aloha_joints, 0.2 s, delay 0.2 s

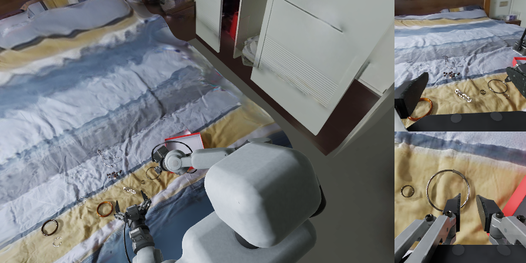R joints -18 69 -41 86 97 -34 60, 549 16 43, 45 11 -88, 22 -97 -1, 24. L joints 100 -65 -27 -128 -19 8 -8, 424 203 214, 95 -15 -27, -15 -99 1, 100. Camera -45 176 1228, 47 -32 -82, -56 -83 0
[1.749, -1.133, -0.465, -2.226, -0.335, 0.142, -0.136, 1.00, -0.312, 1.196, -0.710, 1.505, 1.700, -0.598, 1.045, 0.24]

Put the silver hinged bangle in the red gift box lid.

[1.749, -1.133, -0.465, -2.226, -0.335, 0.142, -0.136, 1.00, -0.241, 1.201, -0.817, 1.429, 1.724, -0.535, 0.971, 0.24]
